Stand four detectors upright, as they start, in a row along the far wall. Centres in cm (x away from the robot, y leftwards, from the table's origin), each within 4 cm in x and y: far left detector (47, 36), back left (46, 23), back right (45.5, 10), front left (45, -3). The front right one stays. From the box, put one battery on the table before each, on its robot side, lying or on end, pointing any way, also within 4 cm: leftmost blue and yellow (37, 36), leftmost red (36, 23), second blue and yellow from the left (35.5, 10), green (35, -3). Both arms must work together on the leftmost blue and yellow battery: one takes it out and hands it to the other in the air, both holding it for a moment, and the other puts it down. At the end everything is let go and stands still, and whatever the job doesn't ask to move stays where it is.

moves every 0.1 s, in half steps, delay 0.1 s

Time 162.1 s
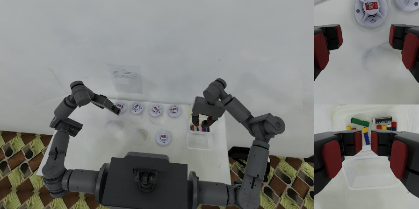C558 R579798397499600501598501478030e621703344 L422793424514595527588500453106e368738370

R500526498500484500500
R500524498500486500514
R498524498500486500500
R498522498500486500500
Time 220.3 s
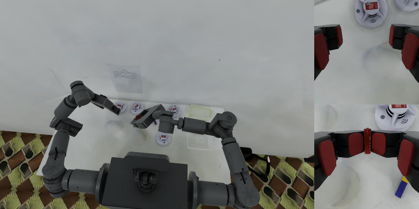C558 R470808413458583538567500574002e581720351 L422793424514595527588500453106e368738370

R500504500
R500504500
R500506500
R500506500
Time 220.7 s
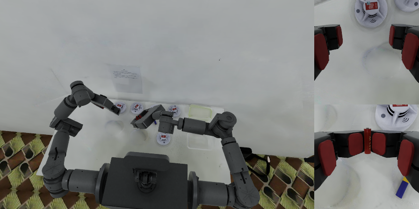C558 R470809412458583538567500574002e581721351 L422793424514595527588500453106e368738370

hold
hold
hold
hold
R500500500500500502540
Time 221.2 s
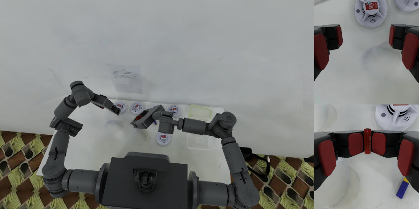C558 R470809412458583538567500574002e581721352 L422793424514595527588500453106e368738370

R500500500500500502540
R500500498500500500540
R500498500500500500540
R500500500500500500540
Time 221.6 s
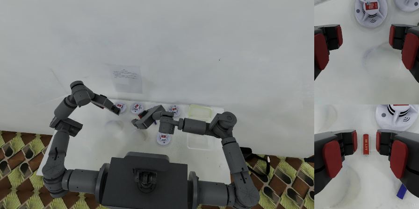C558 R470809412458582538567501574071e582721352 L422793424514595527588500453106e368738370

R500500500500500500526
R500500500500500500511
hold
hold
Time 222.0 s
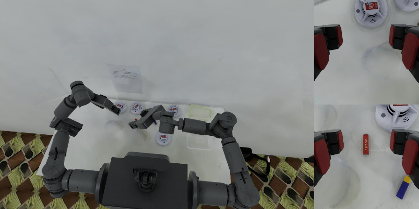C558 R470809413458582538567501574106e582721352 L422793424514595527588500453106e368738370

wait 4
R500488498
R502476498
R504470500
R502472498
R504472498
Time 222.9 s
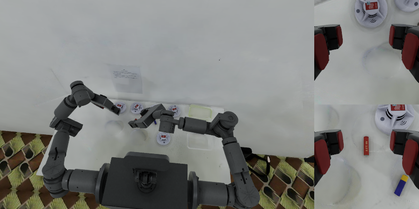C558 R470805412458582538567501574106e582718351 L422793424514595527588500453106e368738370

R504472498
R504470498
R502470498
R502472498
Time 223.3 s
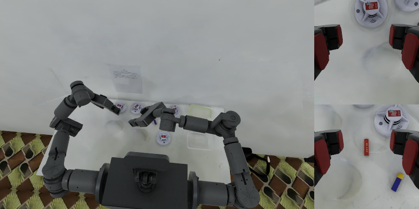C558 R470800412458582538567501574106e582715351 L422793424514595527588500453106e368738370

R504472498
R504478498
R502490500
hold
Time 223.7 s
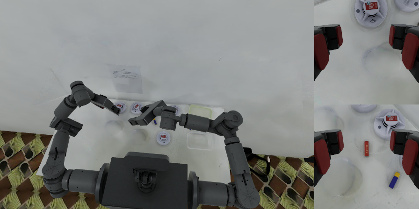C558 R471794411458582538567500574106e583712351 L422793424514595527588500453106e368738370

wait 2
R521504508498506498500e506496499
R579510529491520493500e516486500
R653514550485538485500e530474499
R718512554476554482500e544460496
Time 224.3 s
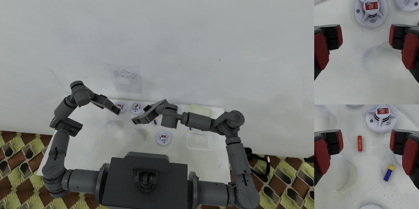C558 R482795415464585538574501567106e585710351 L422793424514595527588500453106e368738370

R756498532468566481500e553452491
R769480499464572483500e557446487
R755462460463572487500e563446482
R726448430463570493500e562448476
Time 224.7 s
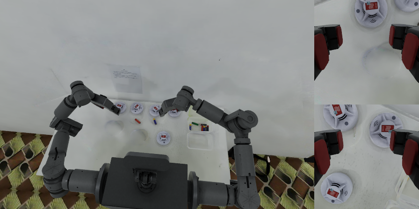C558 R534794419492596527597501525106e595701349 L422793424514595527588500453106e368738370

R683440412466562499500e558452474
R636440411470550501500e550460475
R591450425476536502500e536470478
R550468451486520503500e525482486
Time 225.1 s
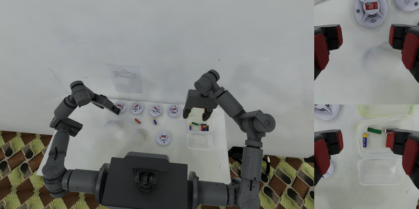C558 R570783403501600505599500484106e606692344 L422793424514595527588500453106e368738370

R518486480496508502500e515492493
R504498496
hold
hold
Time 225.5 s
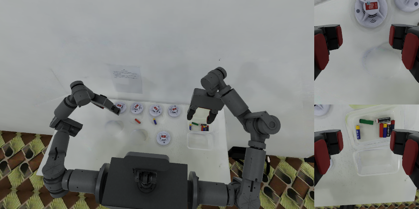C558 R574780398500600501598501478106e609690343 L422793424514595527588500453106e368738370

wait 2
R490506503500498504500
R480512504501498508500
R476516504501498510500
R476516504503498510500
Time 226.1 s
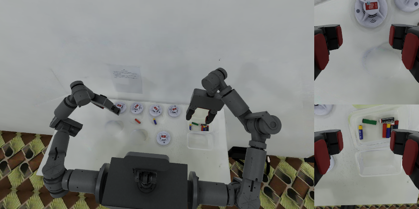C558 R571782399496600501598504479106e611691343 L422793424514595527588500453106e368738370

R478516502503498510500
R478516502501498510500
R476518504501500510500
R476518504503500510500
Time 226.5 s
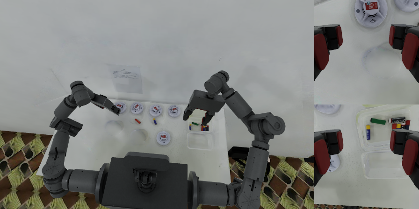C558 R567785400489599503597511480106e616693342 L422793424514595527588500453106e368738370

R476516504503498510500
R476516504501498510500
R476516504501498510500
R478516502501498510500
